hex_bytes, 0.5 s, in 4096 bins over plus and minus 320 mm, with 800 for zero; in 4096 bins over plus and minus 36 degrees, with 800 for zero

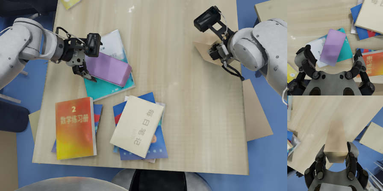R 84 711 341, -29 85 43, 81 -2 58, 60. L -320 710 320, 52 85 2, -9 8 -99, 121. Camera 869, -21 94 25, 98 22 0

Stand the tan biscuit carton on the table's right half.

7D18147F983B2B079AD6F800800800800800800000
